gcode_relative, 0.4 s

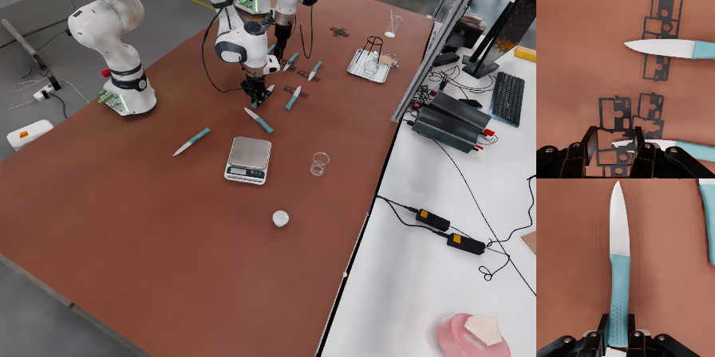R 413 -267 32, -2 18 -98, 100 -4 -3, 23. L 366 47 59, -2 -2 -100, -15 99 -2, 44. Camera 866 -1163 848, -21 55 -81, 88 46 8

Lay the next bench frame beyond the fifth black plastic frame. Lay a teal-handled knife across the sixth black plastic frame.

T1 G91 G1 X-6.4 Y-1.4 Z-0.1 A-0.1 B-0.3 C0.1 S0.3
T2 G91 G1 X-11.0 Y-47.7 Z-13.1 A-0.1 B-0.4 C-4.6 S4.8
